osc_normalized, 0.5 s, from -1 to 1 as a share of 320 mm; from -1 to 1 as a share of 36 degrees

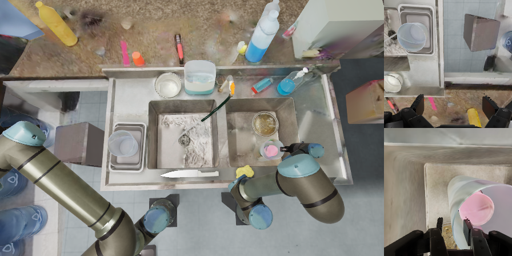R 358 -520 260, 17 6 -98, 0 100 6, 34. L 374 662 862, 42 0 -91, 0 100 0, 87. Camera 188 77 1575, 24 -1 -97, -2 -100 0

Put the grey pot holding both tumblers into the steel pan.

[0.001, 0.004, -0.050, 0.000, 0.000, 0.000, 1.00, 0.000, 0.000, 0.000, 0.000, 0.000, 0.000, -1.00]
